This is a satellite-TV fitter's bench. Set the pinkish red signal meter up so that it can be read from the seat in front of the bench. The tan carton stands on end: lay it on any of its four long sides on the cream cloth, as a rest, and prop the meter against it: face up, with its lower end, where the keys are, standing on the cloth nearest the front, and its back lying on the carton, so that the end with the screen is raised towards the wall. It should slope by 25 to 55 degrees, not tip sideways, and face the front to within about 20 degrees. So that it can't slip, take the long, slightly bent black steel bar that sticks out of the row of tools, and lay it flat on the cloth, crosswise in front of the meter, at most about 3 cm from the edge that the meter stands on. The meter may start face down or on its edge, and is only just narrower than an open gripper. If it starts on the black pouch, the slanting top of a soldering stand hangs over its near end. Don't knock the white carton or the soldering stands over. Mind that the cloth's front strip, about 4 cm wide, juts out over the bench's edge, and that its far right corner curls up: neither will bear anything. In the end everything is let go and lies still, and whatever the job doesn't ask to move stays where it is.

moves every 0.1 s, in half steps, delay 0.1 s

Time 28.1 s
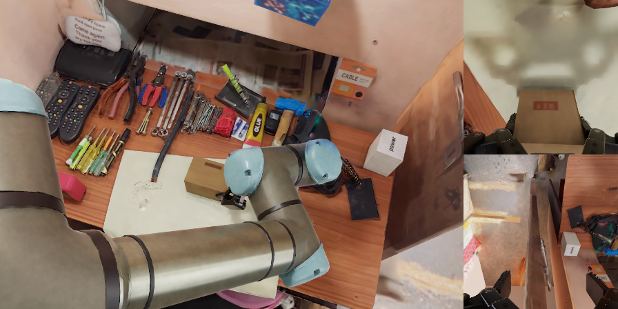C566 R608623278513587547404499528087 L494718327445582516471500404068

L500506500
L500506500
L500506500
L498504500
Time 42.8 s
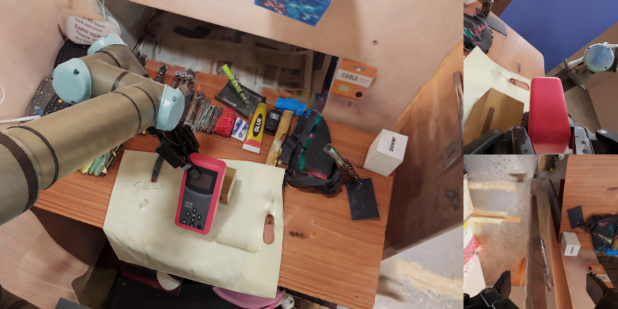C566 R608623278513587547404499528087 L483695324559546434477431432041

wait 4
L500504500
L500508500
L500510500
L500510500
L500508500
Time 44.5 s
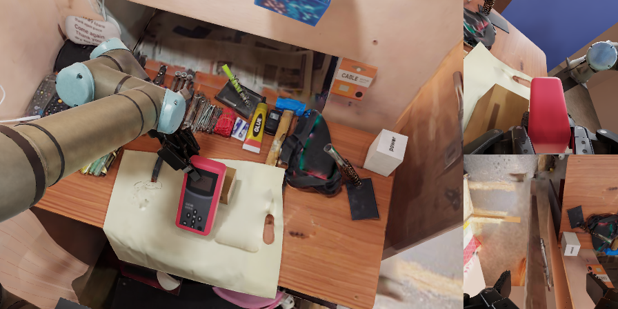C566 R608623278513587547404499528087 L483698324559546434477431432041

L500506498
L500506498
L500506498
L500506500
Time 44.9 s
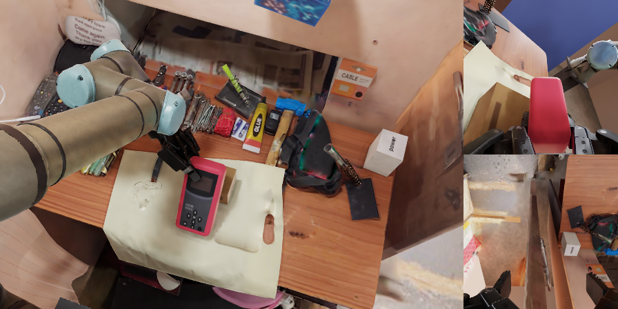C566 R608623278513587547404499528087 L483699324559546434477431432041

L500506500
hold
hold
hold
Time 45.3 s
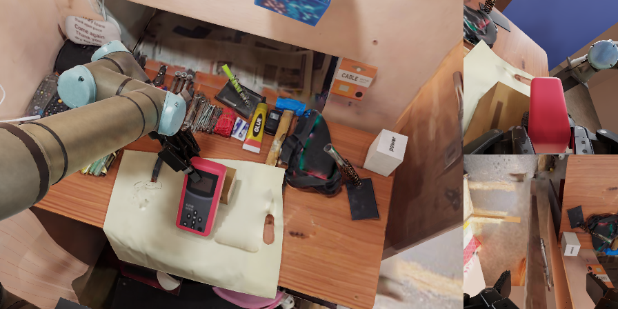C566 R608623278513587547404499528087 L483700324559546434477431432041

hold
L500500498500500500514
L500500498500500500514
L500500500500500500514
L500498500500500500509
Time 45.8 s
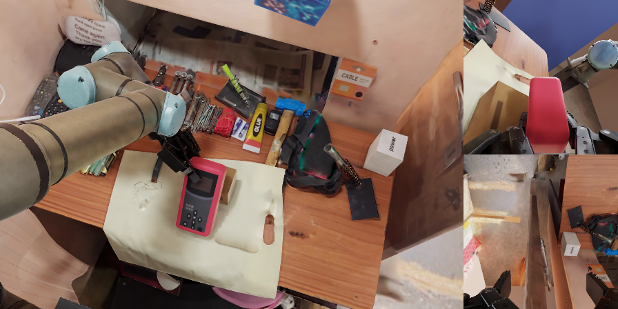C566 R608623278513587547404499528087 L483700324559545434477431432051

hold
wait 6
L495494510
L489488519
L485482525
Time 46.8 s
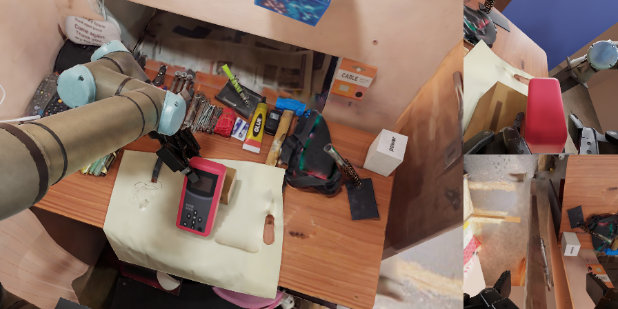C566 R608623278513587547404499528087 L483699325559545434477431432055

L489490517
L491488517500500500517
L489484517500500500517
L487478521500500500516
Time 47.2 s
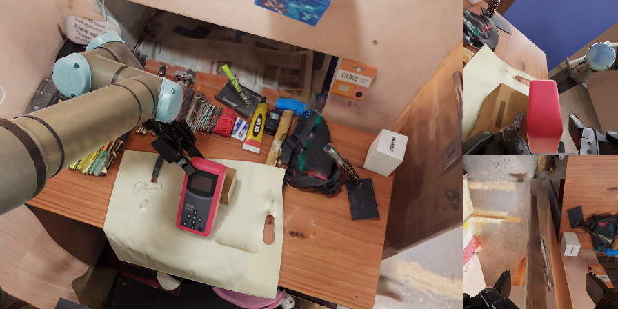C566 R608623278513587547404499528087 L481696328559545434477431432062

L487478521
L489478521
L491482517
L491480515500500500515
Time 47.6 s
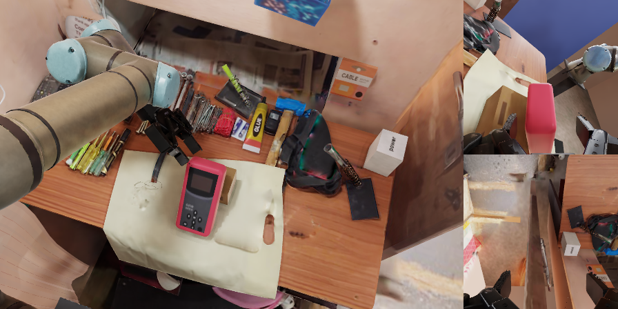C566 R608623278513587547404499528087 L479692331559545434477431432072

L491478515500500500515
L491478515500500500514
L494488508
L498496504
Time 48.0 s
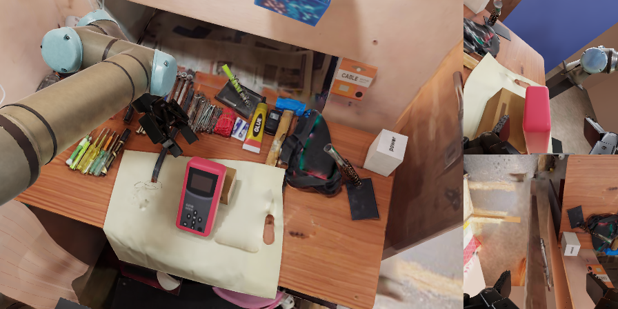C566 R608623278513587547404499528087 L477689334559545433477430432087

hold
hold
L498504500506504498500
L492516500522518493500
L482532501541536488500
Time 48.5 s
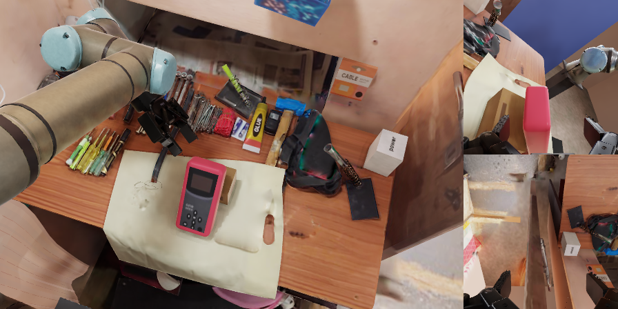C566 R608623278513587547404499528087 L477689334558546434475432431087

L474544505557552483500
L469550516567564480500
L470552530571572480500
L470548540569574482500
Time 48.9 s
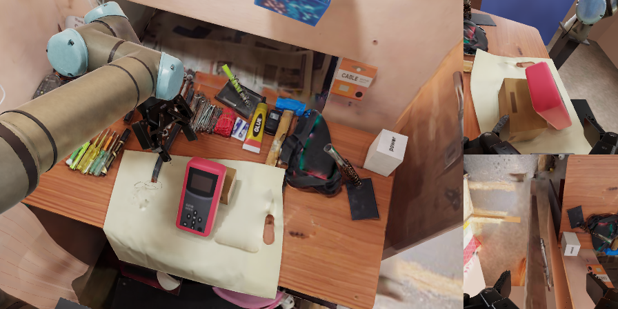C566 R608623278513587547404499528087 L472697336542565437444464425087

L474538543559568485500
L478526539546554490500
L487516529528536495500
L495508512512516497500
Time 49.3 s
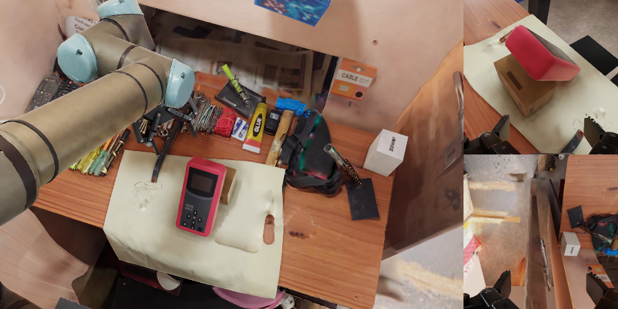C566 R608623278513587547404499528087 L468703343526582450416493446087

hold
hold
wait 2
L496508500504506500500
L490522505516520497500
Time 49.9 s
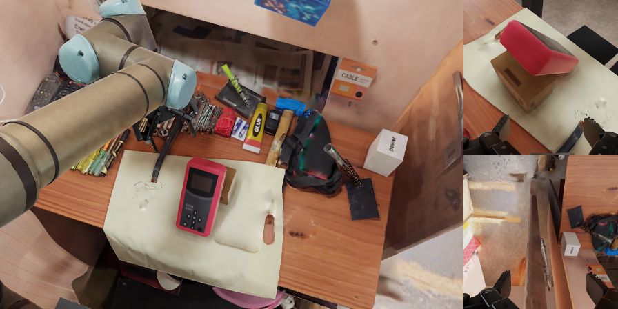C566 R608623278513587547404499528087 L467704344524584451414496450087

L483538511532542496500
L477548519546560496500
L473550527554572497500
L472546534556578499500
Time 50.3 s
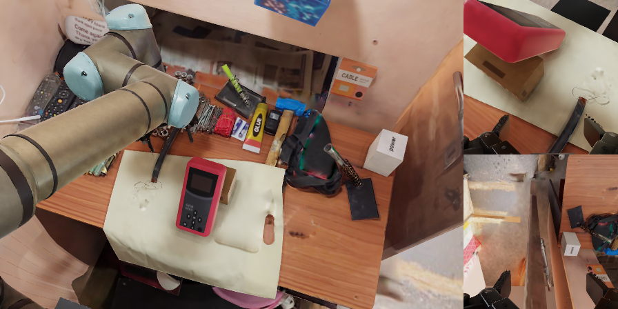C566 R608623278513587547404499528087 L464711347514592465403506476087

L474534537554576503500
L478524535546570508500
L482512529536554508500
L489504519524536505500
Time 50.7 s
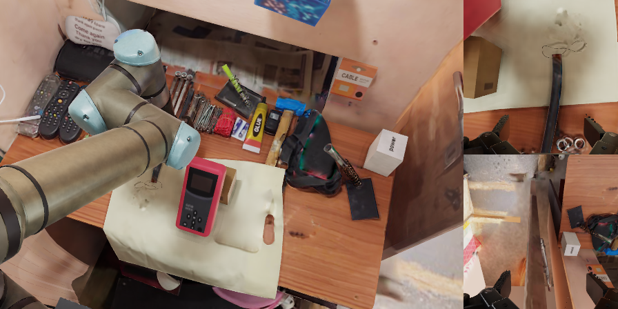C566 R608623278513587547404499528087 L459717353502600492403504524087

L495500510512514501500
L500498504
hold
hold
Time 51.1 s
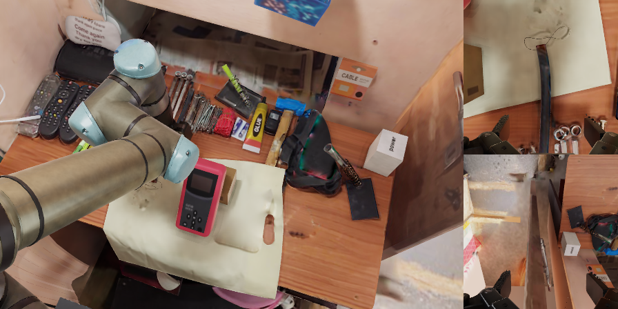C566 R608623278513587547404499528087 L458718355500600500406500534087

hold
L502506502
L504514504
L504520504500502500500
L502516502
L500514500500502500467
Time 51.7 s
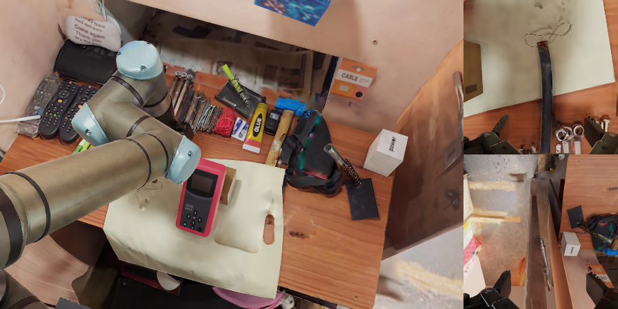C566 R608623278513587547404499528087 L459720356500600500406500534087

L500514500500500500467
L500516500500500500468
L500514500498500500484
L500512500
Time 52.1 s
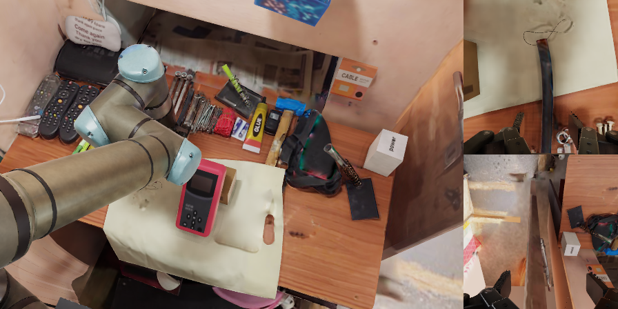C566 R608623278513587547404499528087 L459722356500600500406500535055

L500512500
L498510500
L498510500
L498508498
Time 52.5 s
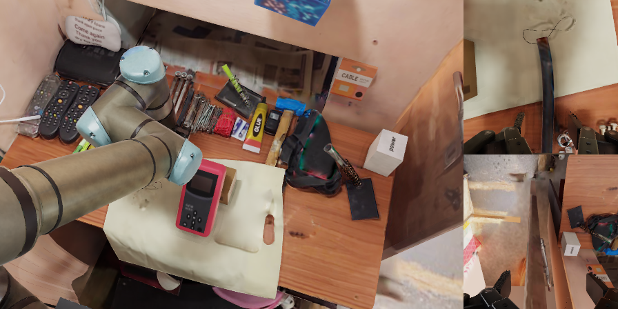C566 R608623278513587547404499528087 L459724356500600500406500535054

L500508498
L500506498
L500508500500500500486
L500508500500500500486
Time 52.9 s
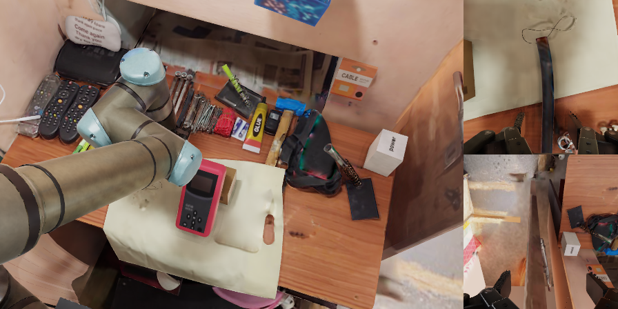C566 R608623278513587547404499528087 L459725356500600500406500535053

L500508500500500500487
L500506498
L500506498
L500508498
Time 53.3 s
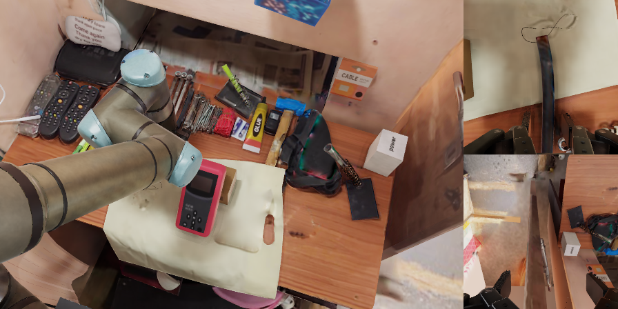C566 R608623278513587547404499528087 L459726356500600500406500535040

L500508500
L500508500
L500506500
L498504500500500500460
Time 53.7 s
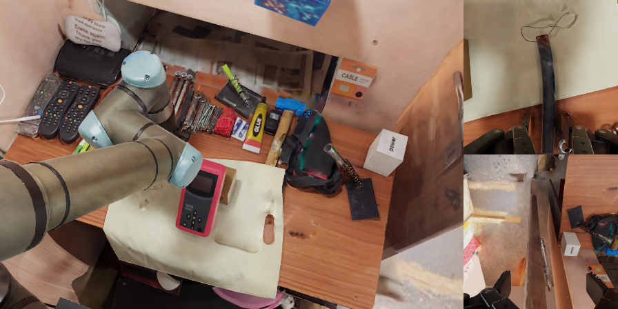C566 R608623278513587547404499528087 L459727356500600500406500535040

L498502498500500500460
L498502498500500500462
L500502498500500500477
L500502500500500500478
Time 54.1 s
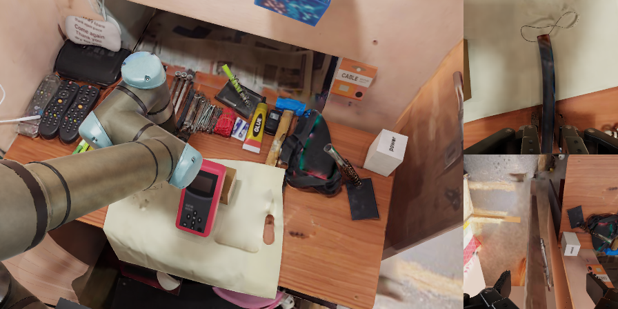C566 R608623278513587547404499528087 L459727356500600500406500535022

L500500500500500500478
L500500500500500500478
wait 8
L500488500
L500476500
L500474500
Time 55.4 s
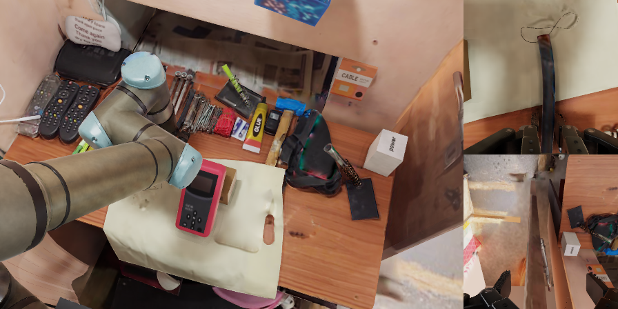C566 R608623278513587547404499528087 L459727355500600500406500535021

L502472502
L502470502
L502464504
L502470504
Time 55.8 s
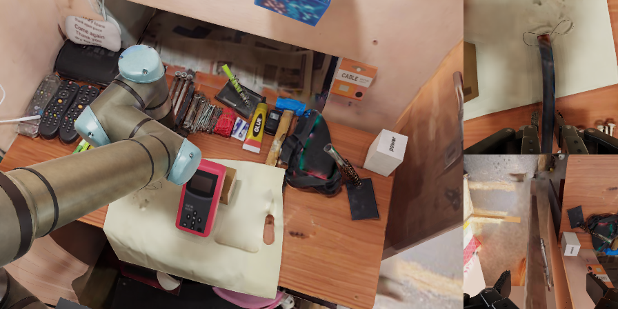C566 R608623278513587547404499528087 L459722355500600499406500535021

L502472502
L502470502
L502478502
L502488504
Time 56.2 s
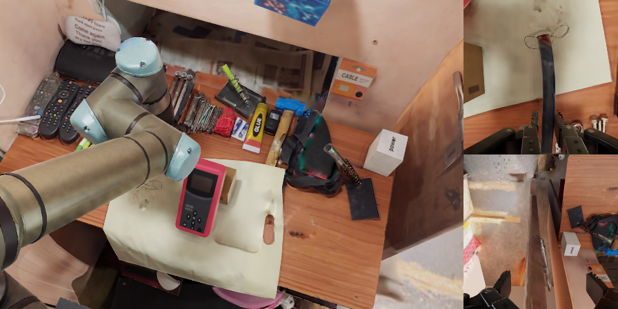C566 R608623278513587547404499528087 L459717355500600500406500535021

hold
hold
L504490498500504500490
L509470483500516500490
L516442465500532500490
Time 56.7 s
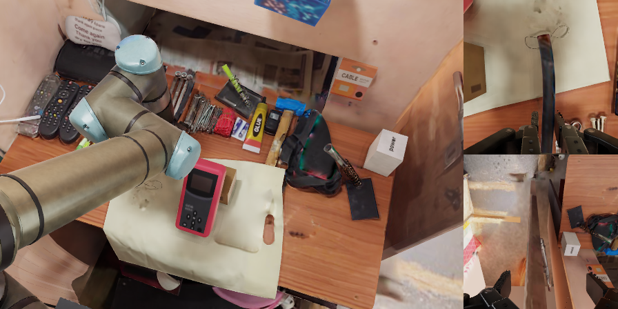C566 R608623278513587547404499528087 L459716355500600499407500536021

L519416443502550500490
L518398425500562500490
L513390409500570500490
L507388402500574500490
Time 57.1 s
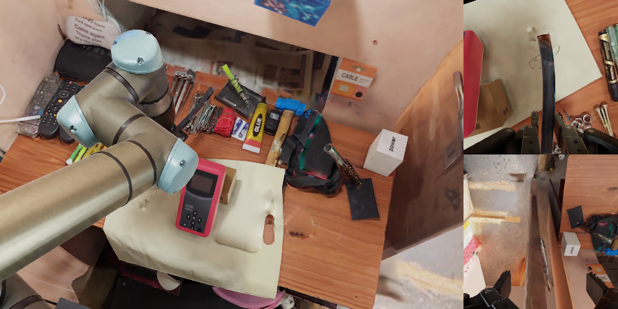C566 R608623278513587547404499528087 L462701344500600499423500564021

L497394396502576498490
L487406397500576498490
L479420403500570500490
L477436415500560500490
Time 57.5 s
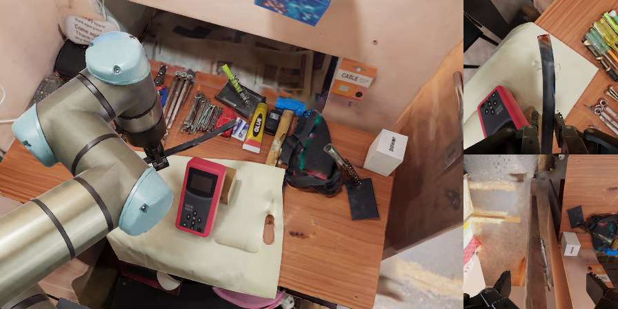C566 R608623278513587547404499528087 L461682326500600500461500592021

L479454435500544500490
L486472461500528500490
L495488482500512500490
L500498496
